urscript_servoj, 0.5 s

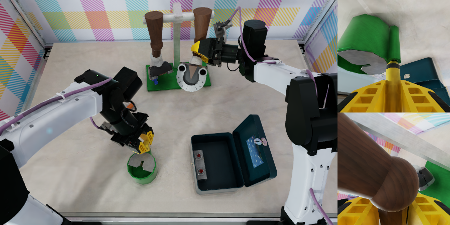R joints 9 129 92 20 -64 48, 529 -78 176, 28 95 -13, 39 -24 -89, 29. L joints -29 100 76 -67 30 -89, 226 78 111, -27 -43 -86, 86 -52 -1, 18. Camera 1 -3 701, 49 2 -87, 0 -100 -2
servoj([0.1618, 2.2462, 1.6029, 0.3447, -1.1180, 0.8438]) # right
rq_move(177) # right
servoj([-0.5136, 1.7383, 1.3189, -1.1668, 0.5323, -1.5495]) # left
rq_move(207) # left

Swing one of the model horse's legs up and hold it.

rq_move(255) # right
servoj([-0.5119, 1.7465, 1.3103, -1.1511, 0.5358, -1.5496]) # left
rq_move(128) # left
